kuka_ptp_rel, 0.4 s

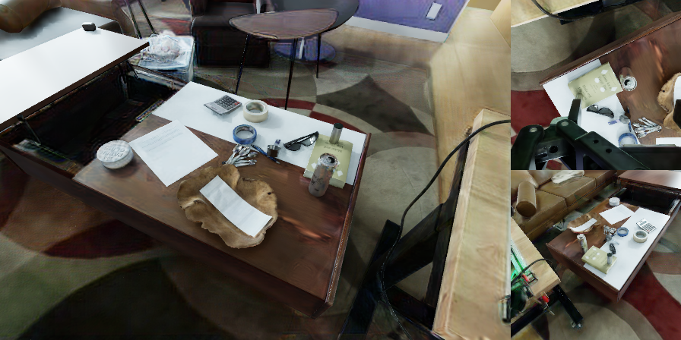R joints -6 -46 0 -160 -4 113 10, 291 -49 606, -5 -7 -100, 27 96 -8, 88. Camera 331 504 673, 36 -54 -76, -81 -59 4

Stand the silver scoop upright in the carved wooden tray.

PTP_REL {A1 -1.12, A2 9.24, A3 0.96, A4 0.70, A5 0.81, A6 8.70, A7 4.57}
